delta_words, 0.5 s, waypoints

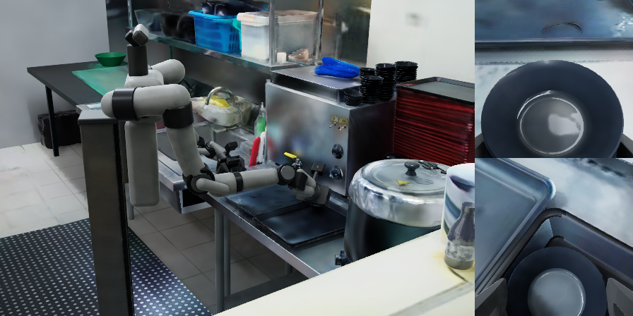R 283 802 1757, 32 65 69, 90 1 -43, 62. L 2 822 2032, 47 35 -81, -87 -1 -50, 62. Camera 844, 0 34 94, 100 0 0

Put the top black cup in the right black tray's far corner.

R right 6 down 4 away 2 tipaway 0 close 5 L right 0 close 5
